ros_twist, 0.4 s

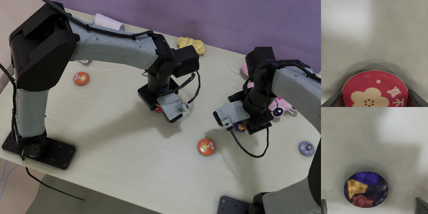R 252 -220 41, 1 0 -100, 76 65 1, 72. L 239 32 15, 1 0 -100, -82 57 -1, 50. Camera -101 -67 711, 42 11 -90, 30 -95 2

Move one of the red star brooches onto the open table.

right_twist: {linear: {x: 0.002, y: -0.011, z: -0.022}, angular: {x: 0.00, y: -0.01, z: 0.00}}
right_gripper: {position: 0.071}
left_twist: {linear: {x: -0.002, y: 0.001, z: -0.002}, angular: {x: 0.01, y: 0.02, z: 0.00}}
left_gripper: {position: 0.045}
